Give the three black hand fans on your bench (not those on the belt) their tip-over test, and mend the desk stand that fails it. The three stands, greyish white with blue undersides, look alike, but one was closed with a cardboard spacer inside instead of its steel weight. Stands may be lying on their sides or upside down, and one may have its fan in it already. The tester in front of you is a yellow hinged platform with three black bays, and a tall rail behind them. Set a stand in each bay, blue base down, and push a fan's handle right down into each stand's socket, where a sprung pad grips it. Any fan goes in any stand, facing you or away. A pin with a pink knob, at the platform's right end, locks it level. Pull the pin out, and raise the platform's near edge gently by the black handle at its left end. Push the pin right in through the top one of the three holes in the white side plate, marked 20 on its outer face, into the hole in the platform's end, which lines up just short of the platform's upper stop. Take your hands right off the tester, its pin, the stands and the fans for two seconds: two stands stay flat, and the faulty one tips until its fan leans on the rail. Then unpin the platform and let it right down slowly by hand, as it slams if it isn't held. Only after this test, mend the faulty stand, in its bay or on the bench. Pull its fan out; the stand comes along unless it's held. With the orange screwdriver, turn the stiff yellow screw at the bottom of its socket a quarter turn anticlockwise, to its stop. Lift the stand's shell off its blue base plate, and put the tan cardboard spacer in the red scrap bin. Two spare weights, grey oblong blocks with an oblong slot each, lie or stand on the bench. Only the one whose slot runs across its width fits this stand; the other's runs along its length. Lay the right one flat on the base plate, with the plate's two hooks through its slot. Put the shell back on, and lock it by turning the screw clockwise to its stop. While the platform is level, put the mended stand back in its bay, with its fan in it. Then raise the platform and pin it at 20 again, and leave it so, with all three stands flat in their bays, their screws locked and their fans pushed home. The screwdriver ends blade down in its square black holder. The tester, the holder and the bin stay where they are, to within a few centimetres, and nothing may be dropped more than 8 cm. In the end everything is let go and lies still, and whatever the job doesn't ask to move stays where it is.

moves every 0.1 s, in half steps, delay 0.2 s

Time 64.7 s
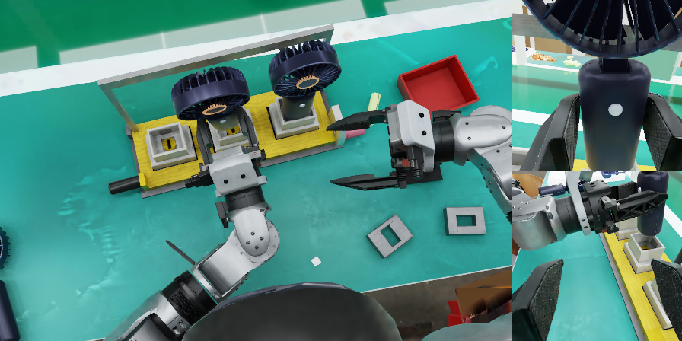C575 R524644294404527497497502600063e583624252 L489645313473487595596490526040e467649238

L519484496505506497490
L529486496505506497490
L539488498505508495490
L537488498507506497490
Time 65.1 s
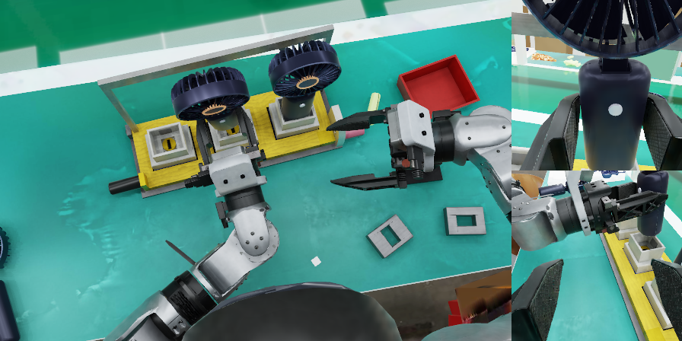C575 R524644294404527497497502600063e583624252 L489645313473487595596490526040e468649238

L529484496507506497490
L524482495507506497490
L521480496507506497490
L521480496507508497490
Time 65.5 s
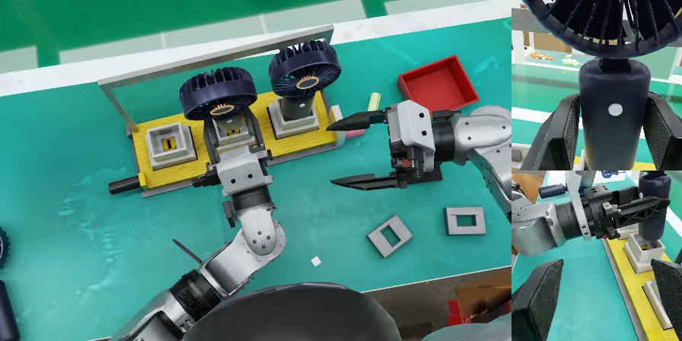C575 R524644294404527497497502600063e583624252 L491646313473487595596490526040e469649238

L521480496507506495490
L522482495507506495490
L524482495507506495490
L521482496507506497490
L521482496505506497490
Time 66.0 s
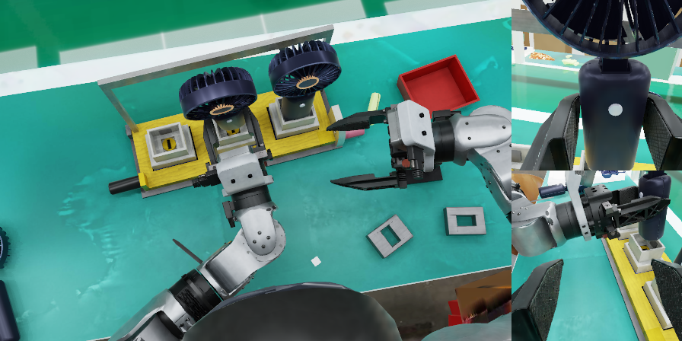C575 R524644294404527497497502600063e583624252 L491646313473487595596490526040e469649238

L521482496507508497490
L522482495507508497490
L522480495507506495490
L524482495505506495490
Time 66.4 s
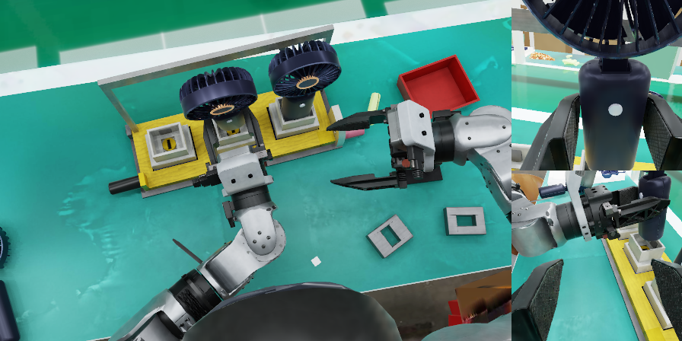C575 R524644294404527497497502600063e583624252 L491646313473487595596490526040e469649238

L522482495505506495490
L521482496507508495490
L521482496507508495490
L521482496505506495490
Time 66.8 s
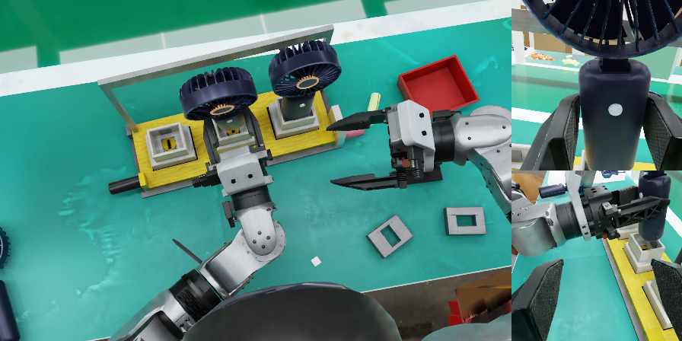C575 R524644294404527497497502600063e583624252 L491646313473487595596490526040e469649238

L521484496505506497490
L521484496505506497490
L521482496505506495490
L521482496505506495490
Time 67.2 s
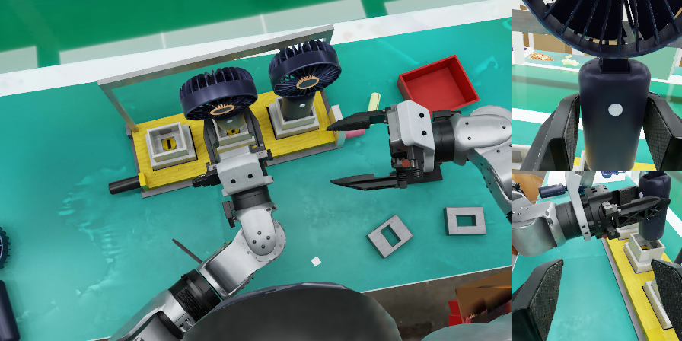C575 R524644294404527497497502600063e583624252 L491646313473487595596490526040e469649238

L521484496505508495490
L522486495505510495490
L522490495505510495490
L522494495506508493490
L522500495505506495490
L521504496505506495490
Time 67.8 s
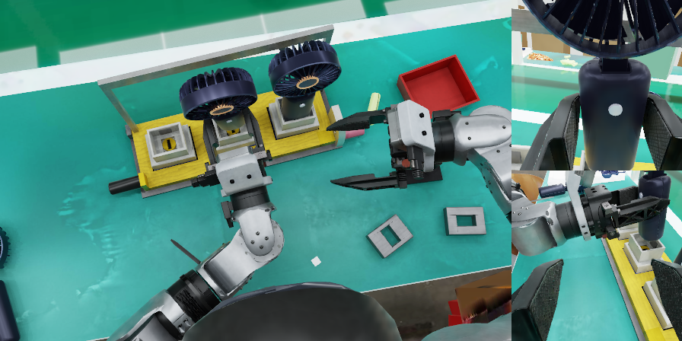C575 R524644294404527497497502600063e583624252 L491646313474486596596490525040e469649238

L522498495505508497490
L522492493505508497490
L521488488505508497490
L518486483507506495490
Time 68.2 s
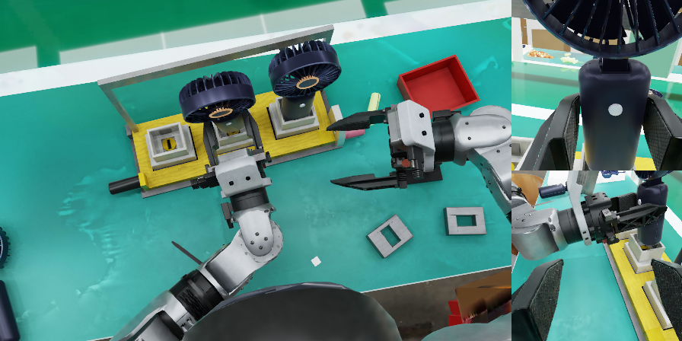C575 R524644294404527497497502600063e583624252 L491649313474487596596489525040e469649238

L516482481507506495490
L514482481507506495490
L519484490500506500490
L525488499493504505490
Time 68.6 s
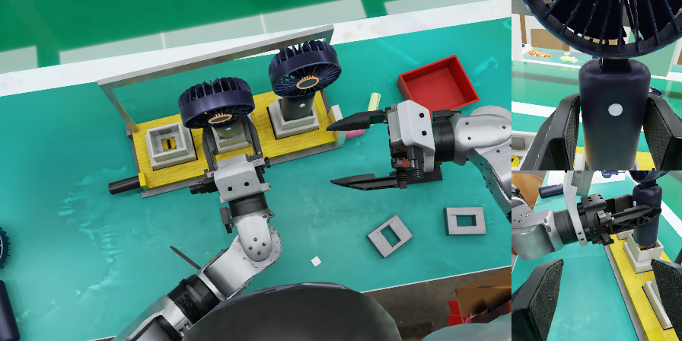C575 R524644294404527497497502600063e583624252 L491649311474487596596489524040e469650237

L529492508486504507490
L530496515484504509490
L529496517485504505490
L529496517485504501490
